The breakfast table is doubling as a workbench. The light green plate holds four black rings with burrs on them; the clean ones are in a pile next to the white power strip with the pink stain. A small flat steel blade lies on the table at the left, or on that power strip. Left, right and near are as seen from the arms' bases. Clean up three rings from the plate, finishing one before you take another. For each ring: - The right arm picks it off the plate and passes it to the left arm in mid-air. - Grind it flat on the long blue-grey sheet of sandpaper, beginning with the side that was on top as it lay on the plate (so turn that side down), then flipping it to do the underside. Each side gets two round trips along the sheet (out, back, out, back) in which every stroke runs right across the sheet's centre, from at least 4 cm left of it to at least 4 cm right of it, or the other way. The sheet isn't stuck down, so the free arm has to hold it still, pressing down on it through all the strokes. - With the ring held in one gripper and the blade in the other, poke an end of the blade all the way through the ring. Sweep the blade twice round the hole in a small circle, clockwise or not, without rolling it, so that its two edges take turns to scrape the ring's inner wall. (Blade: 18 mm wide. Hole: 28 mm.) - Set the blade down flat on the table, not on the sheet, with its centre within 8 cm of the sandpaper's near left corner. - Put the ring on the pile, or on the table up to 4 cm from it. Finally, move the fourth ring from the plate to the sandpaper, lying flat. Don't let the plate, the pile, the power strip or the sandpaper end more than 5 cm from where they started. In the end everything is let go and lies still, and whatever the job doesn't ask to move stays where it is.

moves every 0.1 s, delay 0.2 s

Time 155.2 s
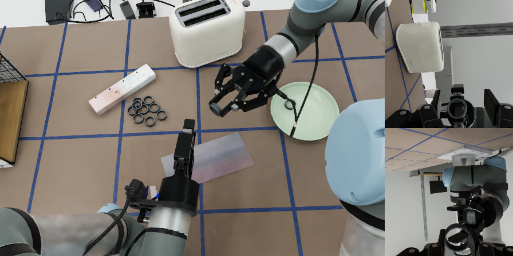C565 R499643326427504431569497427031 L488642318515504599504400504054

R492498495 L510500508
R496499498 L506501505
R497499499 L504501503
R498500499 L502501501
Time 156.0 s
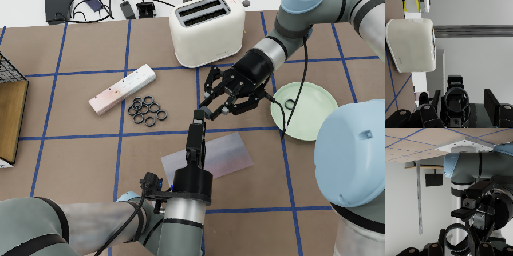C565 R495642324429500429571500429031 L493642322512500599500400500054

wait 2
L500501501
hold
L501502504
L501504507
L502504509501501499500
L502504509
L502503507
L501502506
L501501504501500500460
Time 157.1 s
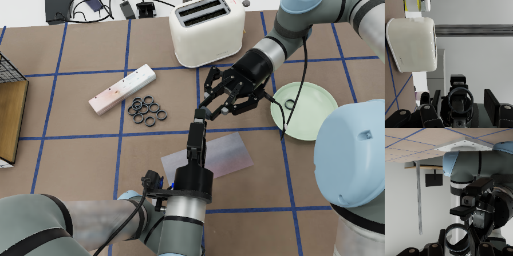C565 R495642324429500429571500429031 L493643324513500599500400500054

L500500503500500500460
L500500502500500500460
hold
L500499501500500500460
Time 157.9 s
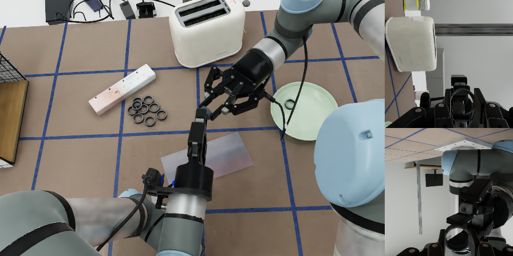C565 R495642324429500430570500429031 L494643325513499599499400499031

hold
R500499500500499500523
R500499500500499500523
R500499500500499500523 L499500500
R500500500500499500523
R503500504500500500518 L497501497
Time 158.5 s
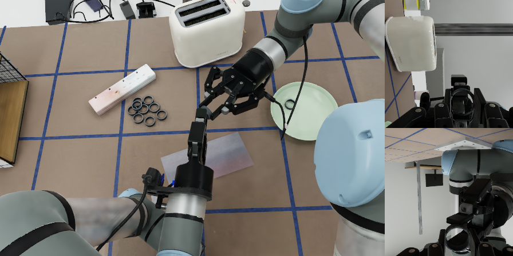C565 R495641324429500429571500429034 L494643325513499599499400499031

R506501507 L495502495500500501490
R513503513498500498500 L493505493498501504490
R519504518496500496500 L491508491496502507490
R522509520490498487500 L491512491494503511490
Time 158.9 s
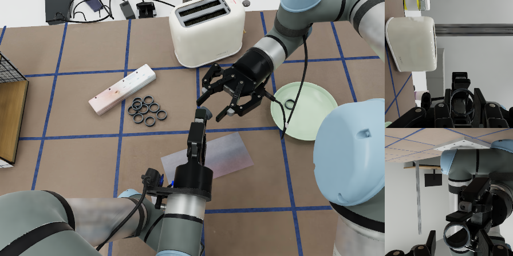C565 R496641324430500429571500430054 L493643324513499599499400499031

R523513520484497478500 L491516492492504514490
R520518516475496465500 L492520493490504516490
R517522512468495454500 L493523495489505518490
R514525508462496445460 L494525495488505519490
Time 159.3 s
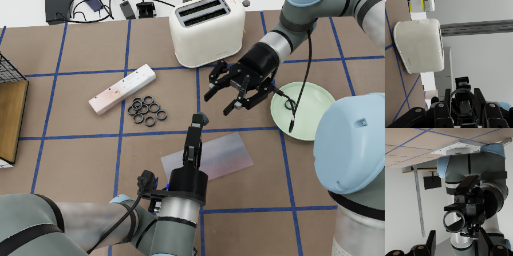C565 R500643328431501428572488431054 L491646322515505599508400504031

R511527505459497438460 L495526496488505520490
R509528502458499434460 L495526496488505520490
R508528501459500431490 L495526496488506521490
R508528500460503429460 L495526496487506521490
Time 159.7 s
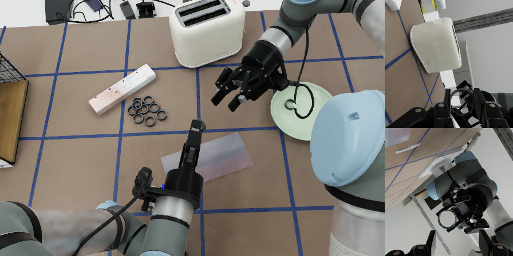C565 R504649331436508424558441445048 L490652321517517597523404513031

R508529500461505427475 L495526496487506521490
R507529501462508426486 L495526496487506521490
R507530501463510424486 L495527495487505521490
R507530501464513423500 L495527495487505521490
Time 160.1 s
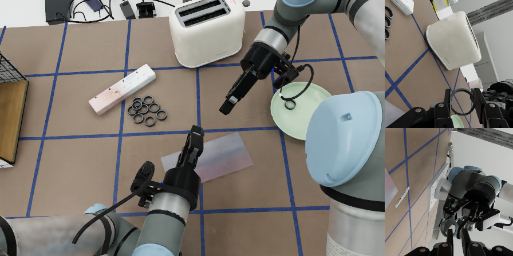C565 R506656331443518420506404474003 L488660320518532593543412522031

R508531500465516422500 L494527495488505520490
R508531500466519421500 L494526496488506520490
R508531500467522420500 L494526496488506520490
R508530500469525420500 L494526496487506521490
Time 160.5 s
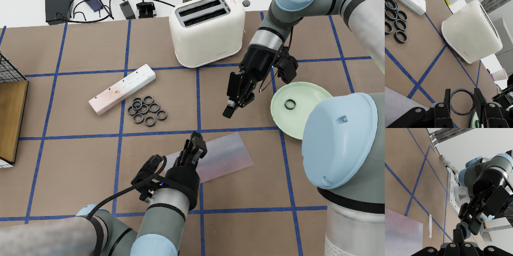C565 R507662331448526419456410500000 L487665320515543589556422528031

R508530500470528419500 L494526496487506521490
R508530500471531419500 L494526496487505521490
R508530501472534419500 L494525496488505521490
R508530501473538419500 L495525496488505521490
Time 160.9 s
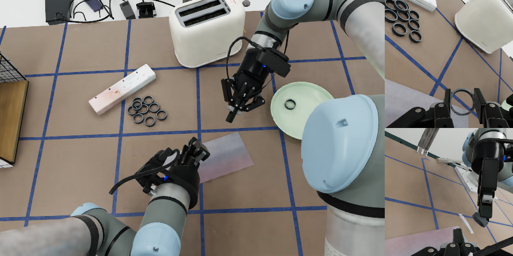C565 R509669331453536419416453528000 L486672319511555583570437533031

R508531501474541419500 L495525496488506521490
R508531501475545420500 L495525496488506521490
R508531501476548420500 L495525496487506521490
R508532501477552422500 L495525496487506520490
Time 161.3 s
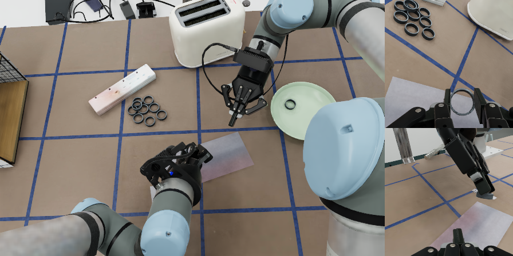C565 R511676331458548423419520556000 L484680318503566575583456535031

R508532501477555423500 L495525496487506520490
R508533501478558425500 L495525496488506520490
R508533501478560426500 L495524496488506521490
R508537501480559433500 L495527496489505520490
